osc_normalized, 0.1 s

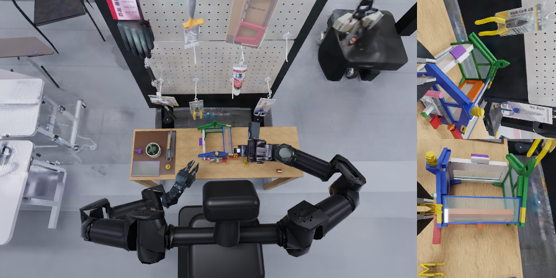R 361 -103 257, 25 35 -90, 2 -93 -36, 13. L 311 114 204, 81 -48 -33, -51 -86 0, 17. Camera 63 48 1354, 32 -1 -95, -3 -100 0

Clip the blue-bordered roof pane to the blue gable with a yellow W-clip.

[0.055, 0.023, -0.053, 0.069, 0.003, 0.008, 1.00, 0.000, 0.000, 0.000, 0.000, 0.000, 0.000, 0.69]
